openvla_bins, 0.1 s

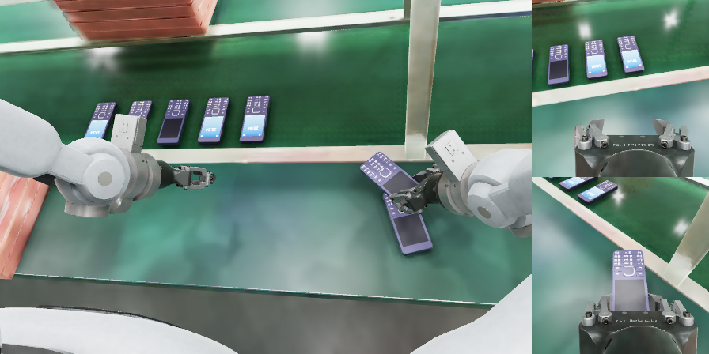R 249 20 901, -17 1 98, 79 -60 15, 54. L -133 -5 945, 35 -1 94, 93 15 -35, 75. Camera 863, -22 -53 -82

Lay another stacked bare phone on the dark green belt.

101 109 142 132 126 135 104 128 128 128 128 128 128 188
